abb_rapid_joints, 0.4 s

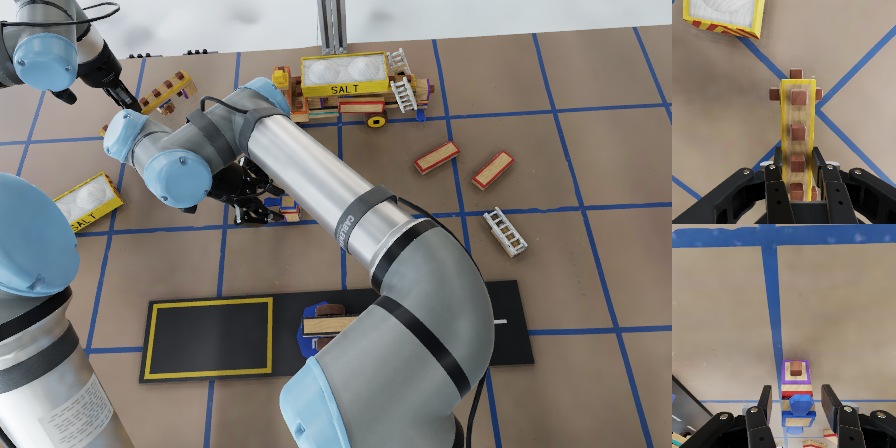R joints 130 -29 38 -76 -117 -43, 571 119 51, 0 -58 -81, 100 0 0, 51. L joints -76 -137 -60 -73 90 -121, 794 431 80, -1 -1 -100, 72 69 -1, 32. Camera 197 -27 807, 40 4 -92, -3 -100 -6
T_ROB_R: MoveAbsJ [129.9,-28.5,38.3,-76.0,-117.3,-43.5], vmax, fine, tool0;
T_ROB_R: g_MoveTo 51.0;
T_ROB_L: MoveAbsJ [-76.3,-136.8,-60.4,-72.5,89.9,-120.7], vmax, fine, tool0;
T_ROB_L: g_MoveTo 31.8;

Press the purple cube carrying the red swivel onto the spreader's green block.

T_ROB_R: MoveAbsJ [129.6,-29.3,41.4,-78.7,-117.5,-43.9], vmax, fine, tool0;
T_ROB_R: g_MoveTo 50.9;
T_ROB_L: g_MoveTo 0.2;
